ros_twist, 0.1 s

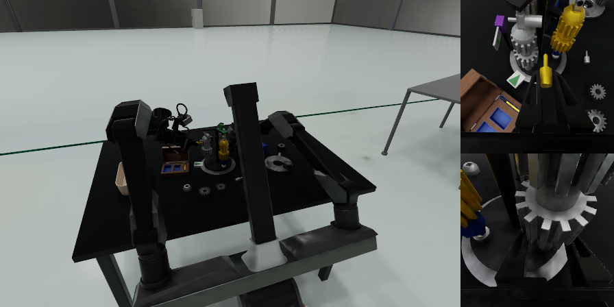R 477 -8 55, 3 94 -33, 100 -2 3, 35. L 385 130 175, 34 -78 -53, -91 -40 0, 14. Camera -512 246 680, 81 -25 -53, -29 -96 0

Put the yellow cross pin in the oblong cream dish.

right_twist: {linear: {x: 0.006, y: 0.002, z: 0.003}, angular: {x: 0.00, y: 0.00, z: 0.00}}
right_gripper: {position: 0.036}
left_twist: {linear: {x: 0.043, y: 0.165, z: -0.034}, angular: {x: 0.23, y: 0.22, z: 0.24}}
left_gripper: {position: 0.000}
